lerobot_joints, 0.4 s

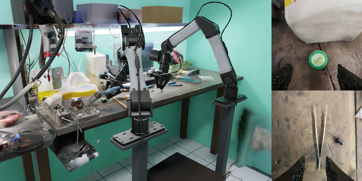R joints 21 116 80 -49 -13 -60, 351 -136 34, 0 24 -97, 99 -16 -4, 33. L joints -30 133 100 -67 -39 -104, 401 200 39, 20 61 -77, 94 -34 -3, 66. Camera -567 785 416, 75 -60 -30, -62 -78 1
{"right_j1.pos": 20.6, "right_j2.pos": 115.8, "right_j3.pos": 79.9, "right_j4.pos": -48.8, "right_j5.pos": -12.7, "right_j6.pos": -59.6, "right_grip.pos": 35, "left_j1.pos": -30.3, "left_j2.pos": 132.9, "left_j3.pos": 99.7, "left_j4.pos": -67.1, "left_j5.pos": -38.5, "left_j6.pos": -104.0, "left_grip.pos": 71}

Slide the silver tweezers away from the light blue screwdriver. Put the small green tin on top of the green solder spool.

{"right_j1.pos": 20.8, "right_j2.pos": 117.9, "right_j3.pos": 77.1, "right_j4.pos": -42.4, "right_j5.pos": -12.9, "right_j6.pos": -59.9, "right_grip.pos": 34, "left_j1.pos": -28.4, "left_j2.pos": 133.2, "left_j3.pos": 95.2, "left_j4.pos": -58.5, "left_j5.pos": -39.0, "left_j6.pos": -100.9, "left_grip.pos": 70}
